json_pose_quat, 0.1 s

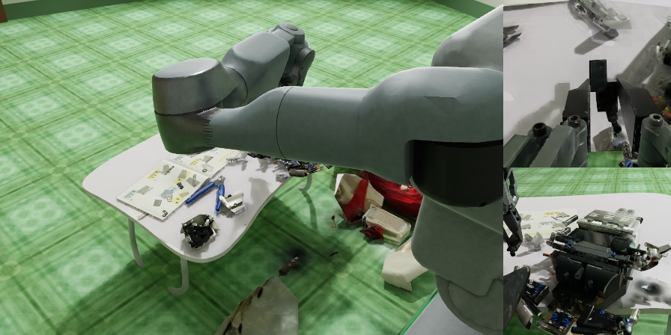R 416 -199 107, 95 16 -28, 16 -99 -2, 101. L 528 -55 56, 26 -2 -97, 12 -99 5, 20. Camera -119 642 716, 55 -58 -60, -72 -69 0
{"right": {"position": [0.416, -0.199, 0.107], "rotation": [0.058, -0.798, -0.057, -0.597], "gripper": 0.101}, "left": {"position": [0.528, -0.055, 0.056], "rotation": [0.017, 0.989, 0.063, 0.131], "gripper": 0.020}}

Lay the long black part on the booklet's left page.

{"left": {"position": [0.539, -0.032, 0.061], "rotation": [0.016, 0.989, 0.063, 0.131], "gripper": 0.000}}
